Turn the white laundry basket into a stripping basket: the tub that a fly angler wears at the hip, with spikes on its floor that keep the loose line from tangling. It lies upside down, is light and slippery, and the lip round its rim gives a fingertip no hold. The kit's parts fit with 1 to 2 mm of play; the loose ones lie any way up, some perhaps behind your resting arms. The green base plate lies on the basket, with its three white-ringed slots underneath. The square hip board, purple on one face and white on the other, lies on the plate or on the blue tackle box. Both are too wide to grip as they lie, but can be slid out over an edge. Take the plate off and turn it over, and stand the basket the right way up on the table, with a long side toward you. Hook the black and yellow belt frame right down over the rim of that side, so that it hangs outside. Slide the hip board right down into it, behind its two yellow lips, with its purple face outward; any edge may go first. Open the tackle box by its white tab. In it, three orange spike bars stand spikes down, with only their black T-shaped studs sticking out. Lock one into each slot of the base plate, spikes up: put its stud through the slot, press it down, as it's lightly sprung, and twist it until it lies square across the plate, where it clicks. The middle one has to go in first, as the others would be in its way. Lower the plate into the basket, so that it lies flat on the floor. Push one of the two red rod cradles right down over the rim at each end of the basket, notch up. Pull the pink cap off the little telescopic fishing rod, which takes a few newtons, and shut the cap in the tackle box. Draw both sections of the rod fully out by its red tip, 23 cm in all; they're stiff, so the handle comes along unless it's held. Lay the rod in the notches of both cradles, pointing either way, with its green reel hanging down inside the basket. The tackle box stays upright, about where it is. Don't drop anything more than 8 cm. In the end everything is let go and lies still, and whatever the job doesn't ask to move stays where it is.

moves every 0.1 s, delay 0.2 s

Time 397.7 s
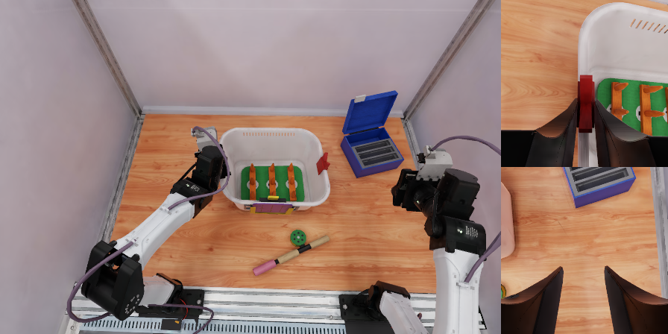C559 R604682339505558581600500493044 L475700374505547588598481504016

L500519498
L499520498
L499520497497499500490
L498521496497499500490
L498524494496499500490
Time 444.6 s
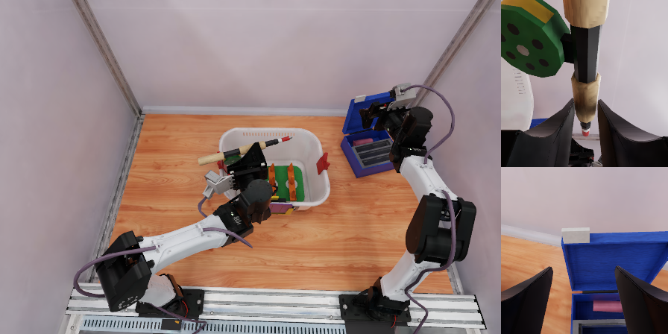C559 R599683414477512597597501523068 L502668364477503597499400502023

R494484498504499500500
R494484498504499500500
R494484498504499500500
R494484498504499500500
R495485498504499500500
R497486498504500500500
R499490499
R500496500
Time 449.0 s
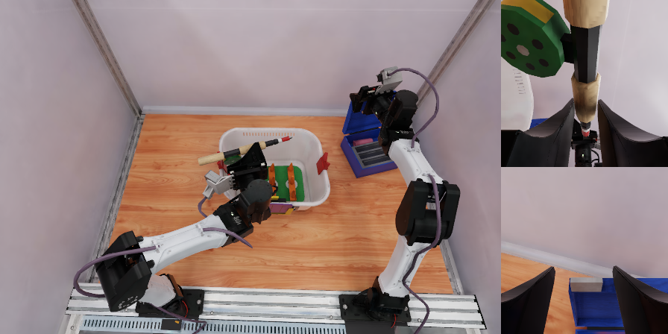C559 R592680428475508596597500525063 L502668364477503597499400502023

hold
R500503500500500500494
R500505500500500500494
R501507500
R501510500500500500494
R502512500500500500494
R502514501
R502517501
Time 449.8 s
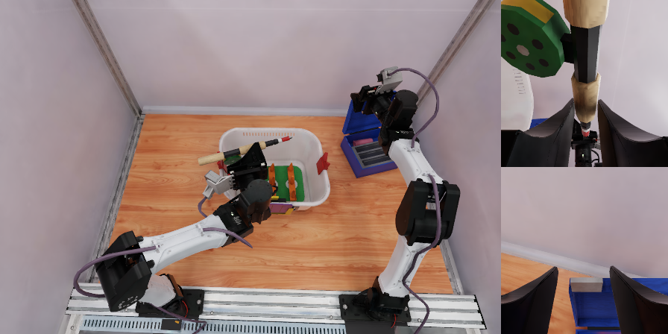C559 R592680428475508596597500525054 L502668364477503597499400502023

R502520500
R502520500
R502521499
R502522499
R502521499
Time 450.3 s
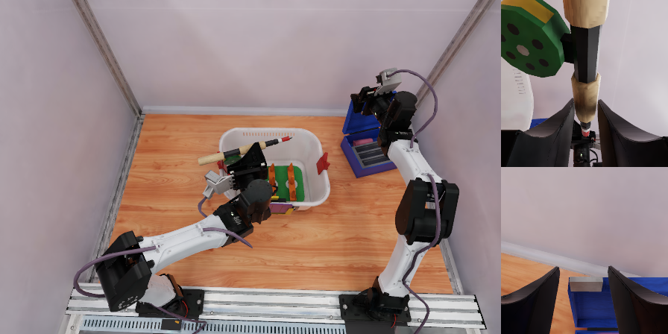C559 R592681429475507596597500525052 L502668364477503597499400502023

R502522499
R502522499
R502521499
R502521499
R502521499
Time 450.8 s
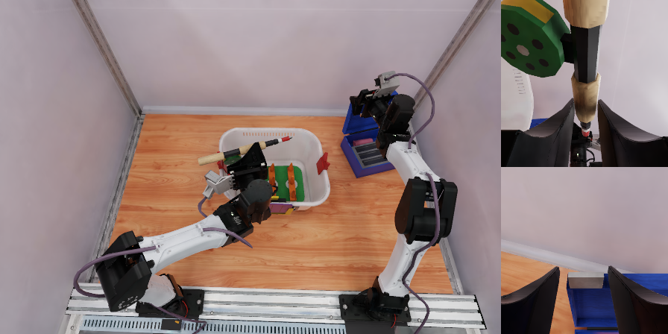C559 R592685429475507596597500525052 L502668364477503597499400502023

R502520498
R502523498
R502526498
R502527498
R502530498497500500500
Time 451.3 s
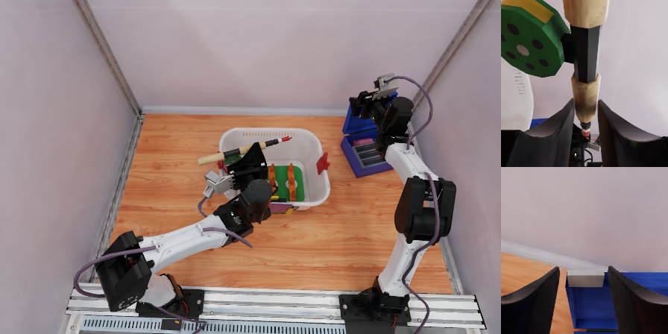C559 R592686429475505597597499525052 L502668364477503597499400502023

R502533498496500500500
R502534497495500500500
R500500500500500500500
hold
hold
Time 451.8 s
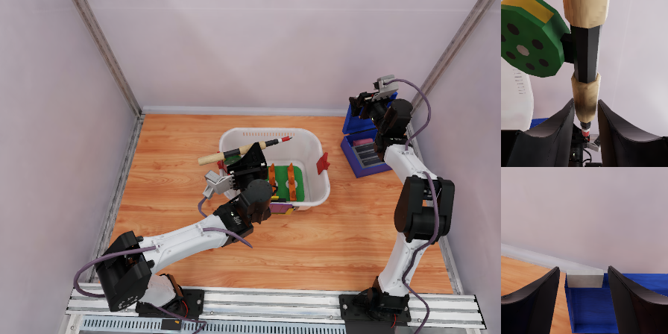C559 R593686429475502597597498525052 L502668364477503597499400502023

hold
hold
hold
R501501499500500500495
R501501498500500500495
R501500497500500500494
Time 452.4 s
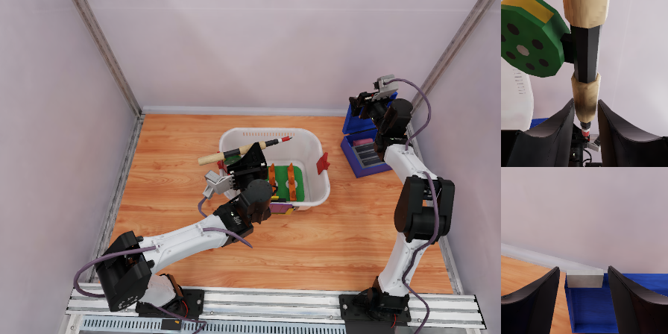C559 R593686429475503597597498525051 L502668364477503597499400502023

R501500496500500500494
R501500496500500500495
R501500496500500500494
R501500496500500500494
R501500496500500500494
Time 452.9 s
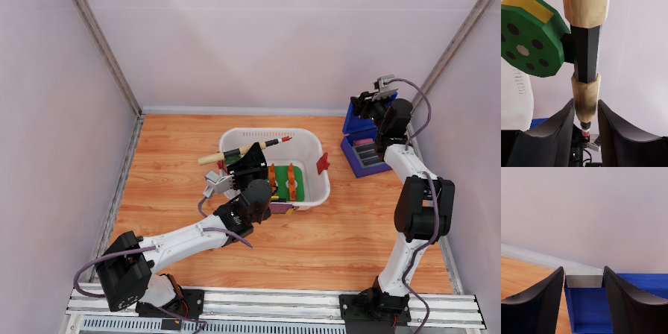C559 R593685430475503597597498525042 L502668364477503597499400502023

R502501496500500500494
R502501496500500500495
R501501496500500500495
R501501496500500499507
R502501496
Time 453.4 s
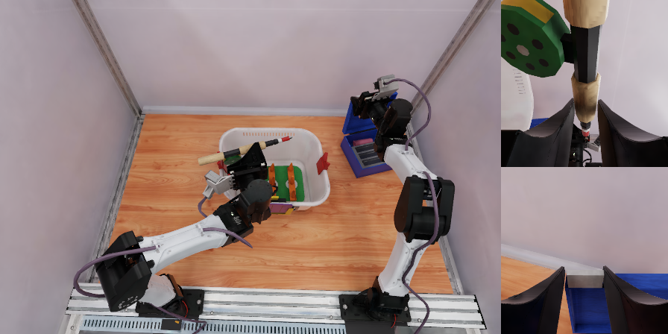C559 R592685429475502597597499525040 L502668364477503597499400502023

R502501496
R505502486497500499500
R508503475494499499500
R511505465493499499500
R510507460492498499500
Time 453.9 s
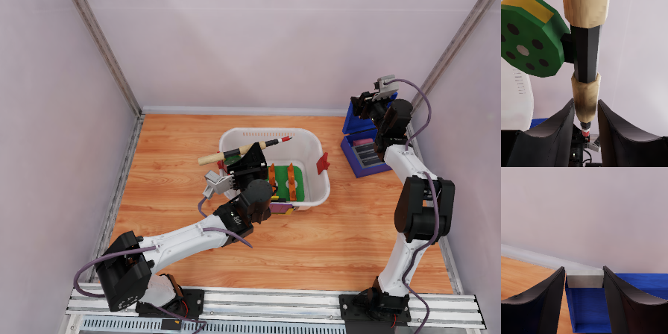C559 R593685428475503597597499525040 L502668364477503597499400502023

R509510460493498498507
R500500500500500500500
R500500500500500500500
R500496506502500500507
hold
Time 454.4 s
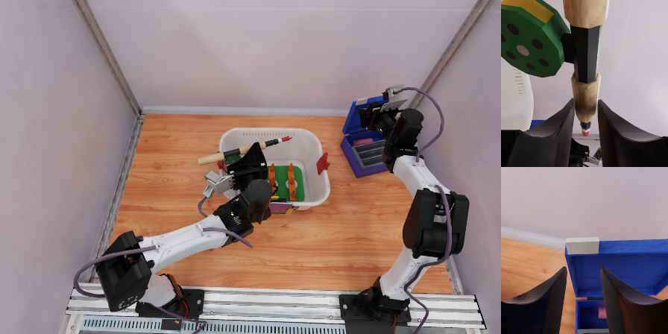C559 R596687418476509597597502524036 L502668364477503597499400502023

hold
R498500501501499500507
hold
hold
R499500501501499500507
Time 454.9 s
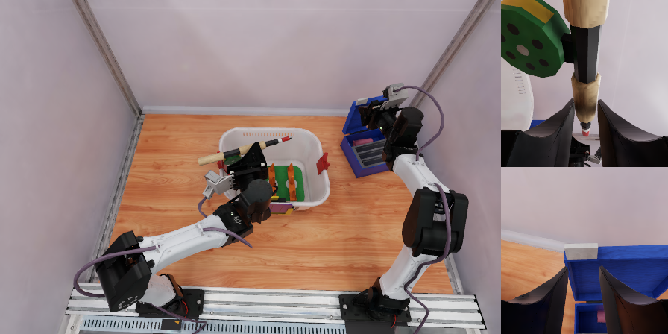C559 R596686418476509597597502524032 L502668364477503597499400502023

hold
hold
R499500501501500500507
hold
hold
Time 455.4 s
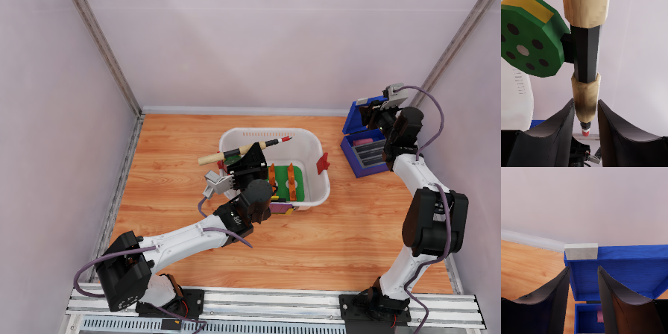C559 R596686418476509597597502524029 L502668364477503597499400502023

R499500501501500500507
hold
hold
R499500501501499500507
hold
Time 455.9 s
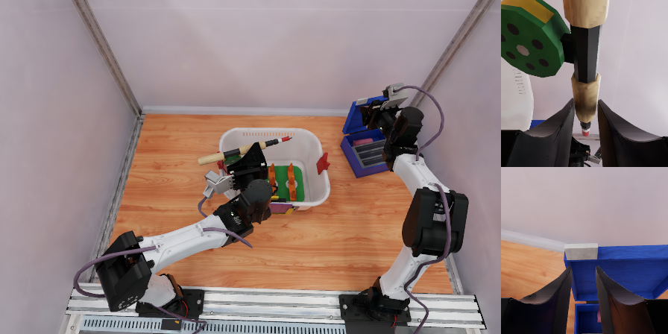C559 R596686418476509597597502524025 L502668364477503597499400502023

hold
R499501501500500500507
hold
hold
R499502501500500500507
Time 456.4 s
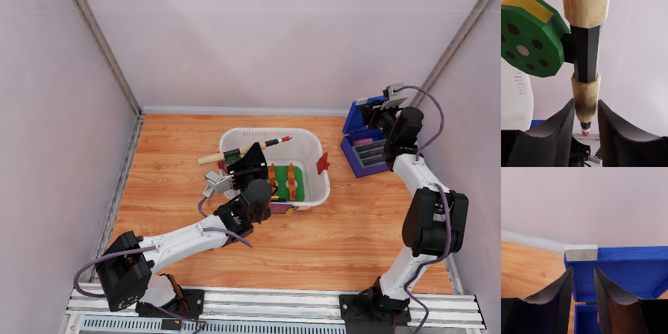C559 R596686418476508597597502524021 L502668364477503597499400502023

R499502501
R499502501
R499502501500500500507
R499502501
R499502500
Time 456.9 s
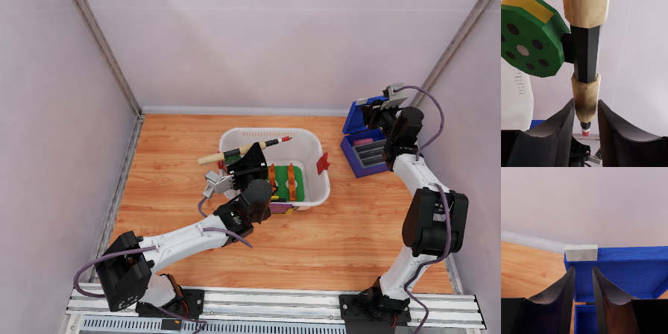C559 R596686418476508597597502524017 L502668364477503597499400502023

R499502500500500500507
R499502500
R499503500
R499503500499500500507
R499504500
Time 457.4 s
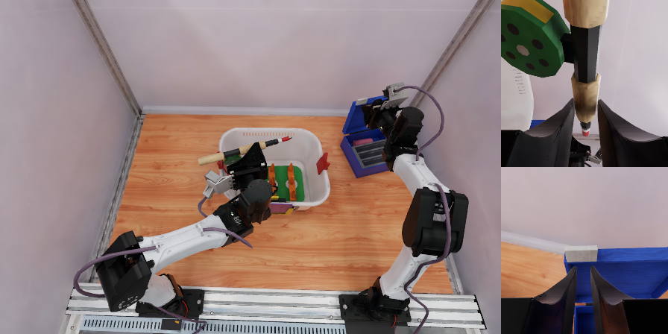C559 R596685418476507597597501524013 L502668364477503597499400502023

R499504500
R499504500499500500507
R499503500
R499503500
R499504500499500500507
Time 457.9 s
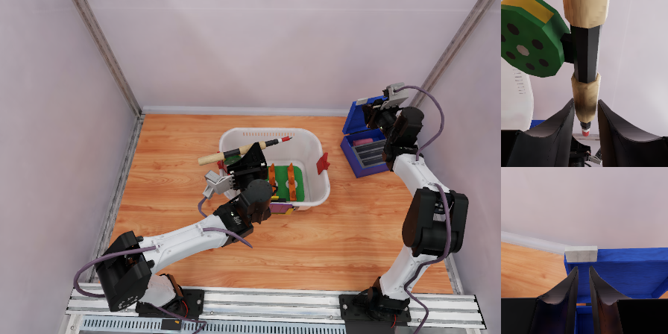C559 R596685418476507597597501524010 L502668364477503597499400502023

R499503500
R499504500
R499504500499500500507
R499504500
R499503500
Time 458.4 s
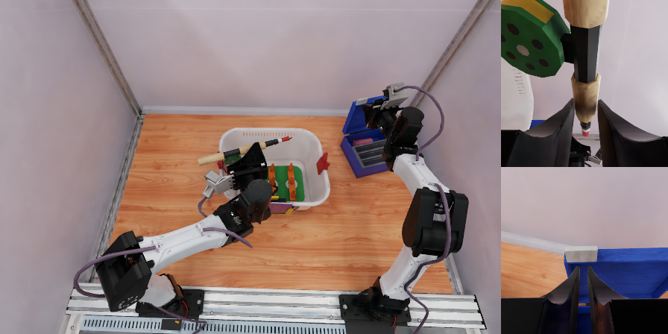C559 R596685418476507597597501524006 L502668364477503597499400502023

R499504500499500500507
R499504500
R499503500
R499504500499500500507
R499504500
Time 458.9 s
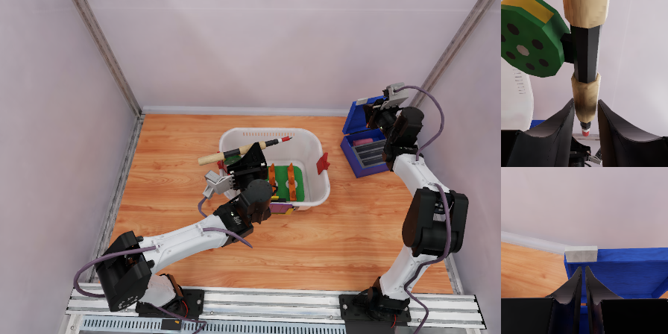C559 R596685418476507597597501524002 L502668364477503597499400502023

R499503500
R499503500499500500507
R499504500
R498501502499499499540
R497499504500499499540
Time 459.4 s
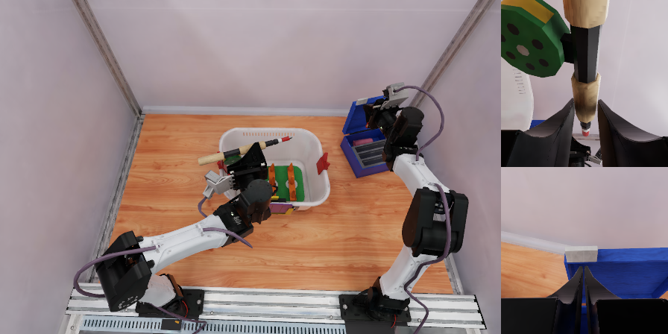C559 R596685418476507597597501524000 L502668364477503597499400502023

R497498505500499499540
R496496507500499498512
R497493509501498498507
R497490509
R497491510
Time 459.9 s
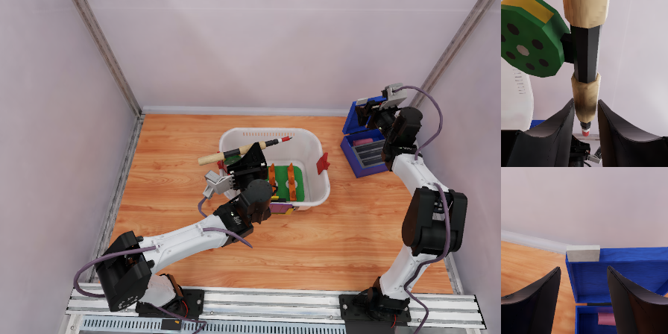C559 R596686419476508597597502524050 L502668364477503597499400502023

R497494510
R497496510
R497499511
R497499511
R497498511
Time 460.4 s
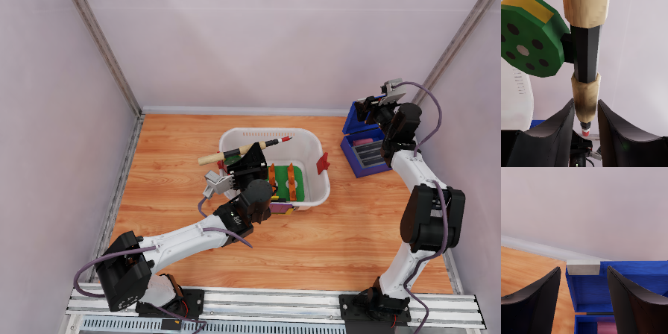C559 R595684422475506597597501525050 L502668364477503597499400502023

R497501509
R498503507
R500503506
R501503505
R501506505
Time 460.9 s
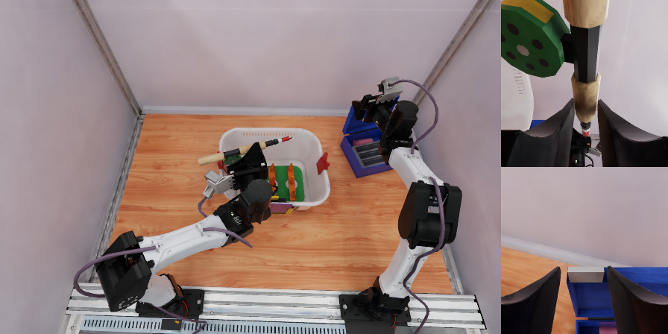C559 R594685424474506596597501526050 L502668364477503597499400502023

R501507504
R501510504
R501513504
R501513503
R501516503
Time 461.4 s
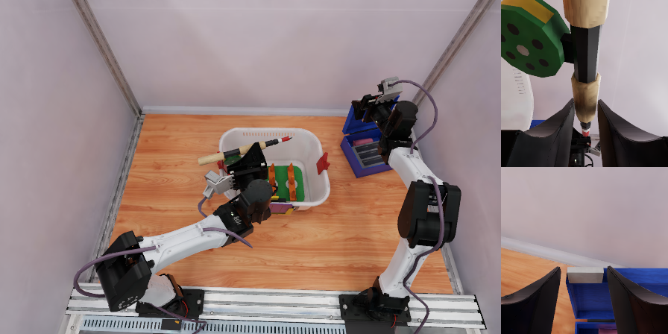C559 R594685425474505596597501526050 L502668364477503597499400502023

R501519502497501499500
R501520501497501499500
R501523501497501499500
R501526501496501499500
R501526501495501499500
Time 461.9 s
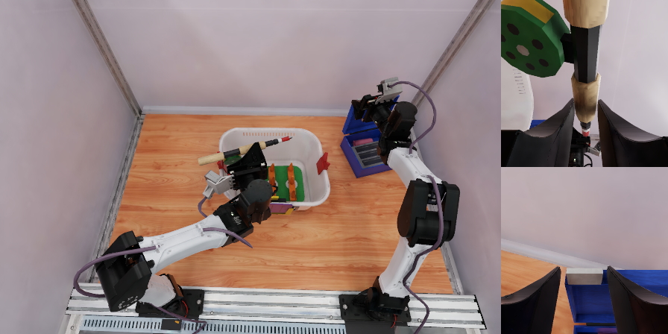C559 R594685426474503597597500526050 L502668364477503597499400502023

R501529501494501499500
R500500500500500500500
hold
hold
hold
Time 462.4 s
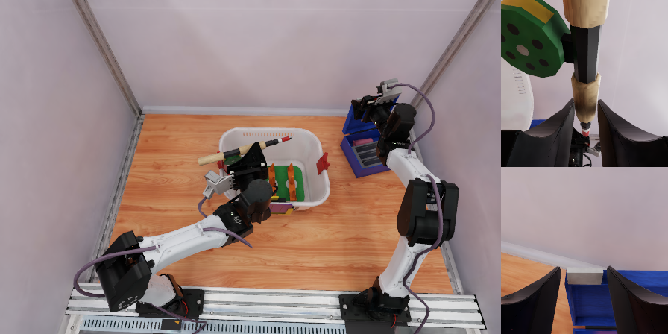C559 R593685426474501597597499526050 L502668364477503597499400502023

R500501500499500500495
R500501500499500500495
R500501500499500500493
R500501500499500500493
R500502500499500500493
R500501500499500500493
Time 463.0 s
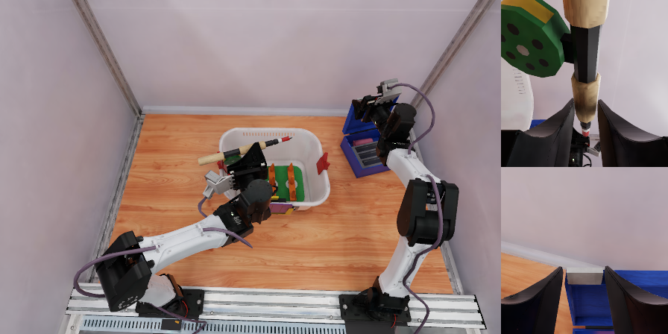C559 R593685426474501597597499526043 L502668364477503597499400502023

R501501500499500500493
R501501500500500500495
R501502500500500499493
R499502500500499499493
R500502500500499499495
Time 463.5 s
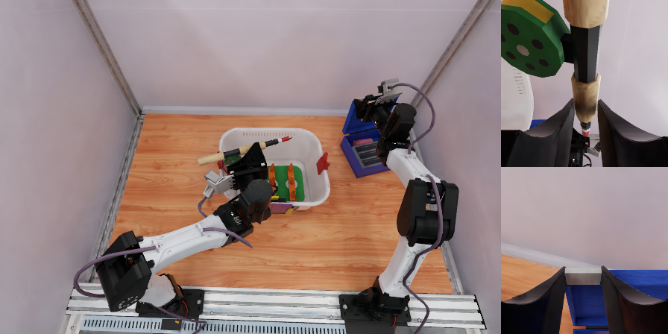C559 R594685426475501597597500525036 L502668364477503597499400502023

R500502500500500499495
R500502500500499499506
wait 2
R503503490497500498500
R506504481493500498500
R510507470491500498500
R512509462489500497500
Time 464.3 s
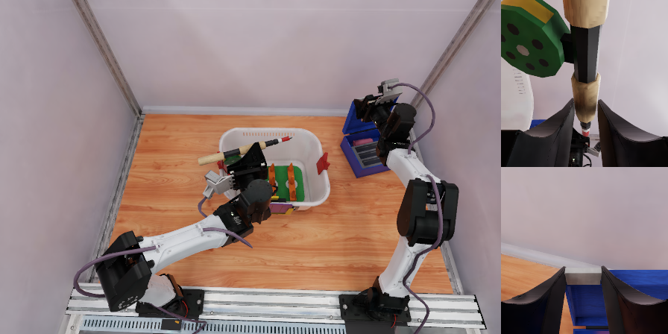C559 R594685426475501597597500525036 L502668364477503597499400502023

R513512459490500497500
R512515459491500498500
R512519460492499498500
R511522460492499498500
R510525462491499497500
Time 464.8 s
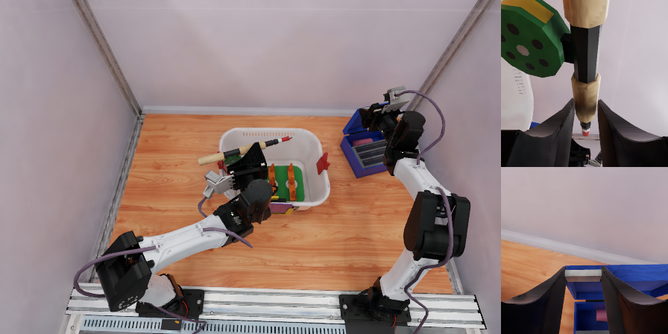C559 R597685414476506597597500524036 L502668364477503597499400502023

R510528463490499497500
R509530467490499497500
R509532469489499497500
R508536469488499496500
R509540468487500496500
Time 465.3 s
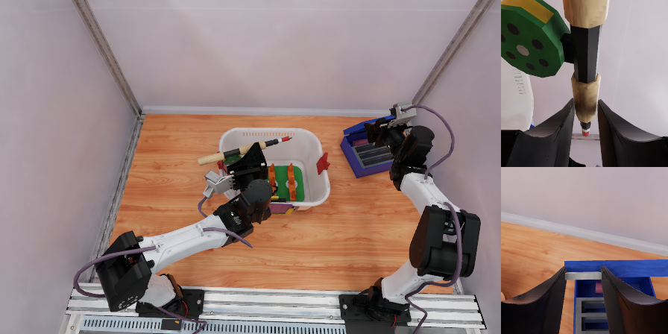C559 R600690403476511596597500525036 L502668364477503597499400502023

R509544468486500496500
R509548469485500496500
R510551471485500496500
R509554472484500496500
R508556474484500496500
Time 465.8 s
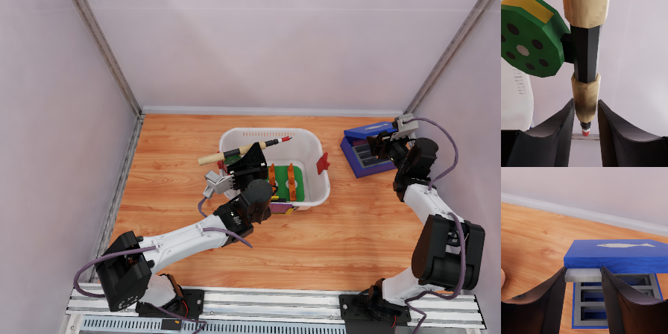C559 R602696394475517595597500525036 L502668364477503597499400502023

R507555477484500496500
R507556479484501497500
R506556480483501497500
R506557482483501498500
R506557483484501498500
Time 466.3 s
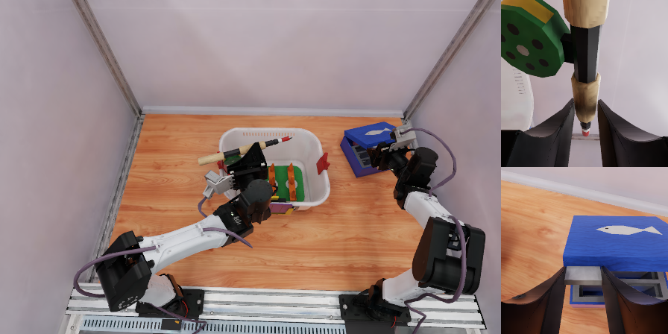C559 R604705388475524594596498526036 L502668364477503597499400502023

R505558484484501498500
R505558485484502499500
R504551487487501499500
R503544490489501499500
R502537490492501498500
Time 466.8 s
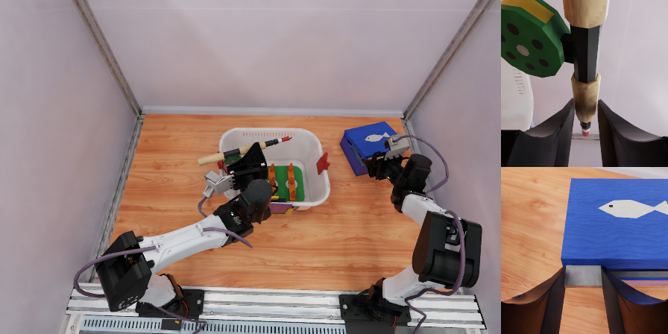C559 R605719385476535591597499525036 L502668364477503597499400502023

R502530490495501499500
R501526489496501499500
R501522490496500499500
R501522488495500499500
R501524487494500500500
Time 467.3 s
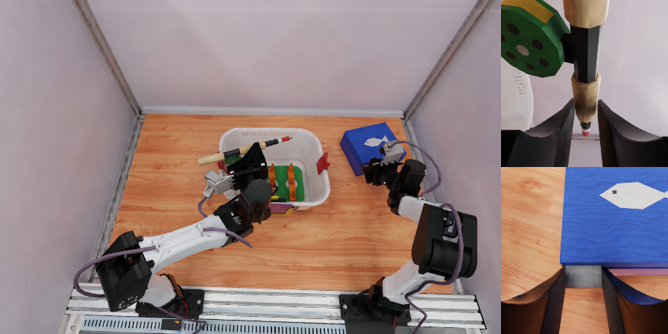C559 R605727384477538589597499525036 L502668364477503597499400502023

R500525486494500500500
R500527485494500500500
R500527485494500500500
R500525485493500500500
R500523486493500500500
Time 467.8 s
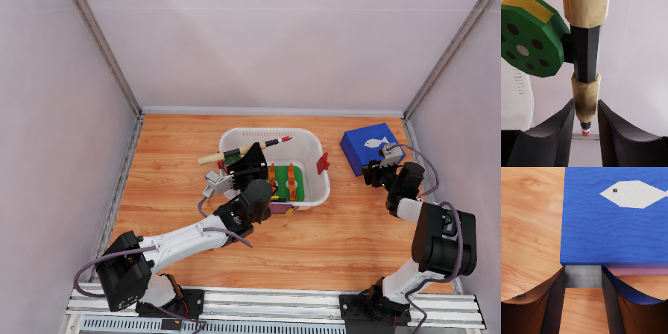C559 R605728383478537590597498525036 L502668364477503597499400502023

R500523486492500501500
R500524486492500501500
R500524486492500501500
R500524486492500501500
R500523486492500501500
R500524486492500501500
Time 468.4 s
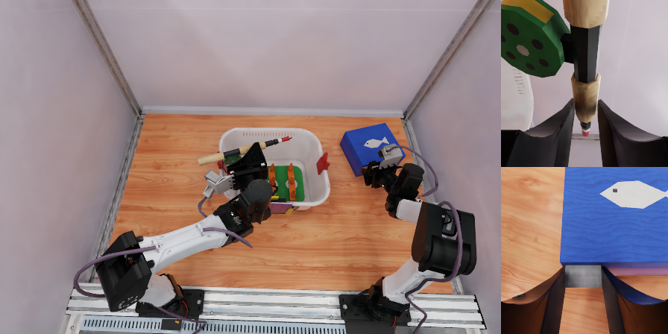C559 R605728383478536590597498525036 L502668364477503597499400502023

R500524486492500501500
R500524486492500501500
R500523486492500501500
R500524486491500501500
R500523486491500501500
R500523486491500501500
R500519489493500501500
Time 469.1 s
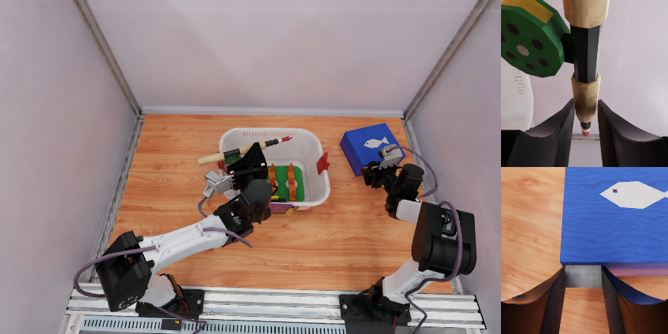C559 R605728383478536591597497525036 L502668364477503597499400502023

R500515491494500501500
R500511493495500500523
R501508495497500500522
R501506496497500500518
R502502499
R504493491
R507485482
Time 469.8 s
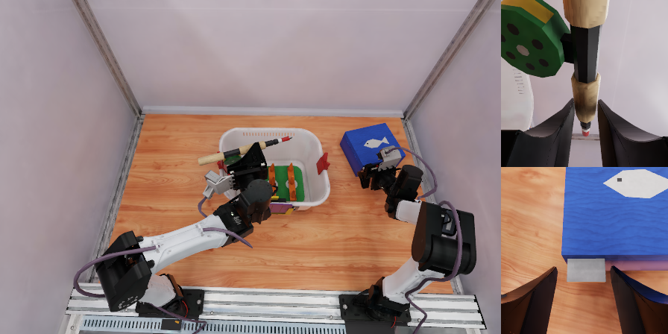C559 R605731382477538590597499525058 L502668364477503597499400502023

R509475473
R511462470503499498500
R508449475504499498500
R502448478502498499500
R492460483499499504500
